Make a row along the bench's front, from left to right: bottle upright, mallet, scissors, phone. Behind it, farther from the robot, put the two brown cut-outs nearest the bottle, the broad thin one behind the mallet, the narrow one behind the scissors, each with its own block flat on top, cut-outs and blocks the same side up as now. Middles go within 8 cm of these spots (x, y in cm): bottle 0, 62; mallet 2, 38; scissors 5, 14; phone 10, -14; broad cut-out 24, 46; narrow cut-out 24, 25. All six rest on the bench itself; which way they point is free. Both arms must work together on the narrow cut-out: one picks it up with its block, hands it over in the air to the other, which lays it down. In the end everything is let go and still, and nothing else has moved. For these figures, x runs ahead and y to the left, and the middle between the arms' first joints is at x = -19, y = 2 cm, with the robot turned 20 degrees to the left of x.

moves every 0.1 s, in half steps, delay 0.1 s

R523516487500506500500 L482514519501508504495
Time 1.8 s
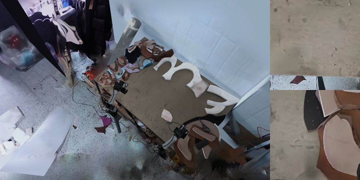C563 R625999395530589535577499436098 L455999538528590534577500436098

R546530477500512500500 L464528538503516506495
R545532478500510500500 L466528537503516506500
R549534480501508499500 L467534544503522506494
R556536481503508497500 L470534547504530507494
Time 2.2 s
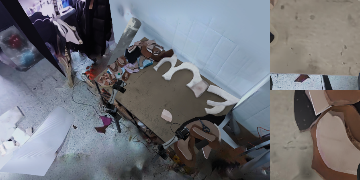C563 R631999391532589532572499431098 L449999543525591533576503435092

R565544476504510499500 L462538553504532507500
R572548472504512499500 L456542559505534509493
R573548477504510499500 L459542559507536507493
R573546477503510497500 L459540559507538507500
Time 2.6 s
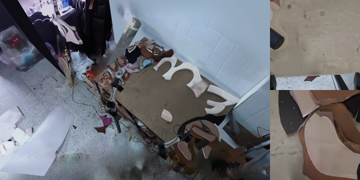C563 R640999385535589529566499425098 L442999551524592532568507427083

R573546477504510496500 L459542559505538506493
R573546474504510496500 L459542559505538506493
R573546474504510496500 L459540559505538506500
R576546474504512496500 L459538559508538506493
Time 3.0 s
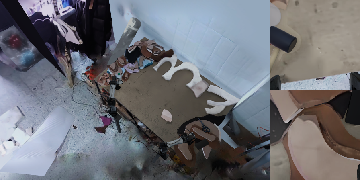C563 R652999380537589527559499419098 L433999561523593529557511419075

R576548474503512497500 L458534560508536506493
R575548472503512497500 L457526563511536506500
R574548471503512497500 L457526566511536506494
R571550471503512497500 L457528566510536505494
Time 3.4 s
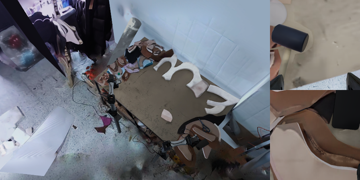C563 R663999374540588524552499415098 L424999569522594526544514412067

R571552471503512497500 L459532565508534503500
R566558475503510500500 L463538561503532503500
R561556477501508501500 L472538552500530500500
R552550483500506503500 L481536544496526498500
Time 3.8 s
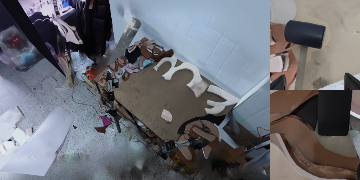C563 R674999369542589521546499411098 L416999579521595525531517407063

R545538487501506501500 L486530532494522497500
R534518490 L493518520496516496500
R529512493500502497500 L498514510493512493500
R524510494 L501514504490510492500
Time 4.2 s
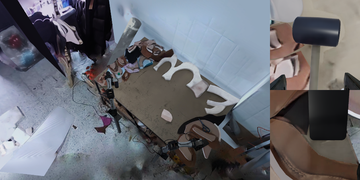C563 R679999367540590519544500410098 L413999586521595522522518404063

R523516495500500500500 L503516503489508491500
R522518494 L504520499488506492500
R519516494500500503500 L504518496488506492500
R517514495 L504514496489506491500
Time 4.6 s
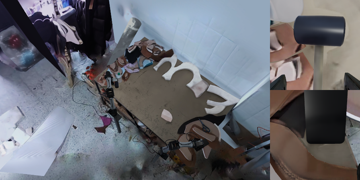C563 R681999367539590519543500410098 L412999589522596520519516403063

R517512495499500501500 L503514497489506491500
R514514495 L503514494489504491500
R513508496 L506510492489502491500
R510504496 L508506488490502492500
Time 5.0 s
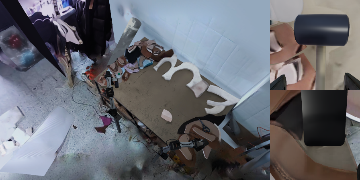C563 R682999366538590519543501410098 L411999590522596517517514402063

R509502495 L508500488492502491500
R507500496 L508500488492502491500
R507500496 L508500490492502491500
R507502496 L508502490492500491500
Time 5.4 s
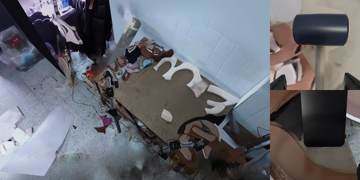C563 R683999366538590519543501410098 L411999590522596517516513402063

R507500496 L508502488492500491500
R507500496 L508502488492500491500
R507502496 L508502488492500491500
R507502496 L508502488492500491500
R507502496 L508502488492500491500
R507502496 L508502488492500491500
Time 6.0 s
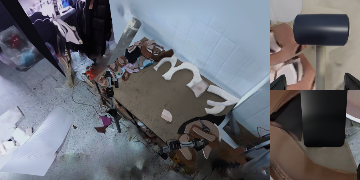C563 R683999366539590519543501410098 L412999590523596516516513402063

R507502496 L506502489493500493500
R504502496 L506502492496500496500
L503500494
L503500497
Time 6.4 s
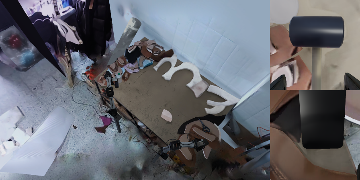C563 R684999366539590519543500410098 L412999589525596514517510402063

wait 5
R520524501 L499528501495502507500
R538546503500498503500 L496556504491504514500
R538546503 L494558505491502514500
R542552505 L490578507489502518500
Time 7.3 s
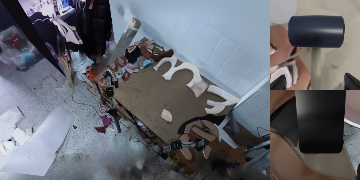C563 R687999366537591518543500410098 L412999589524596512517508402063

R545546505 L491580508491504519500
R546532506502498493500 L491566508495504518500
R539538507500498494500 L491562508497502514500
R531536507 L493554507499500511500
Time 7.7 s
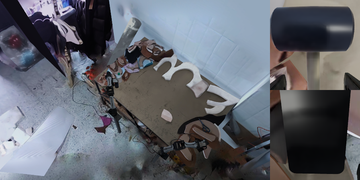C563 R693999366536592518544501410098 L411999589520598506515503401063

R525526507 L494546508501500510500
R521524508 L495546507502500509500
R515520508 L495544507502500509500
R514518509 L497542506501500507500
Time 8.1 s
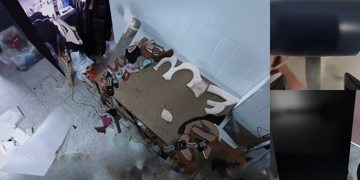C563 R696999367536591518544500410098 L411999589518598506515503401063

R511516509 L497534508501500507500
R510516508 L497526508501500507500
R507518507 L498520504501500507500
R507520507 L499516501498500507500
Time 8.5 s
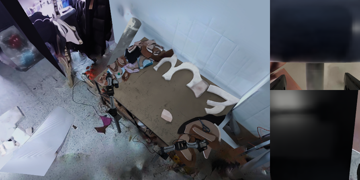C563 R697999367537591518544500410098 L411999590518598507515504401063

R507520507 L499516499498500507500
R504518507 L499512501498500507500
R501514507 L499512501498500507500
R501508507 L499512501498500507500
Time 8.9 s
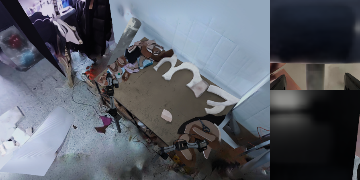C563 R698999367538591518544500410098 L411999590518598507515504401063

R500506506 L499512501500500506500
R498508504 L499512501500500506500
R498508504 L500512500
R497508506 L499510499
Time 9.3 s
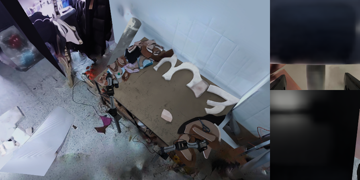C563 R698999367538591518544500410098 L410999590517598507514505401063

R497508506 L499510499
R497508506 L499510499
R497508506 L499508499
R497508506 L499508499
R497508506 L499510499
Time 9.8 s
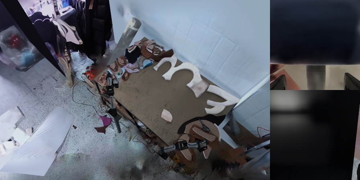C563 R699999367538591518544499410098 L410999590517598507514505401063

R496508504 L499510499
R496506504 L499510499
R496504504 L499510499
R494504503 L499510499
